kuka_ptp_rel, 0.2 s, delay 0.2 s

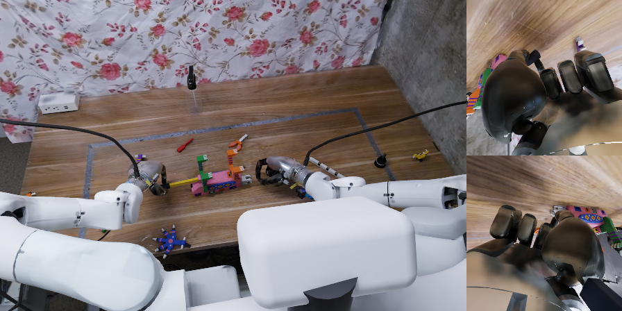R joints -7 -66 -93 -120 14 -25 -25, 509 -64 48, 9 67 -74, -99 11 -2, 0, tips 7 -168 230, 6 -172 232, 9 -149 145, 31 -152 139, 49 -153 126. L joints -50 68 153 -123 -14 31 29, 511 234 66, 9 -26 -96, 98 17 4, 14, tips -30 160 223, -30 185 221, -17 158 128, 3 162 122, 21 171 111. Camera -174 120 1060, 61 -9 -78, -15 -99 0

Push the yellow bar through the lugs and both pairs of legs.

R: PTP_REL {A1 -0.06, A2 1.60, A3 0.63, A4 0.99, A5 1.35, A6 -0.91, A7 0.37}
L: GRIP(0.0)
